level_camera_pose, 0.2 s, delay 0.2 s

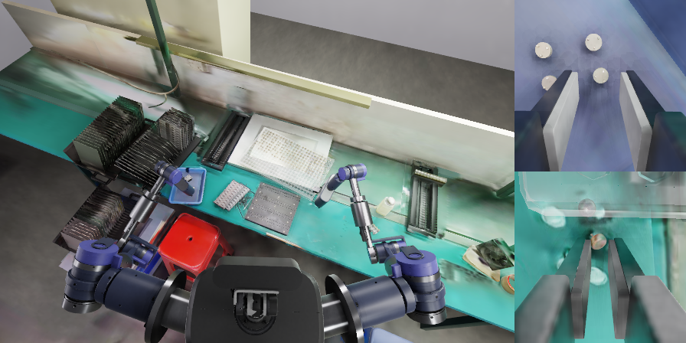R 336 1255 636, -15 99 9, 51 0 86, 10. L -334 1245 688, 17 97 19, 75 0 -66, 24. Camera 1272, 2 84 54, 100 -2 0
R584814409485599509551500586010 L417811422517597519575500434024

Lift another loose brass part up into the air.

R584810409485599509551500586003 L417808422517597519575500434024
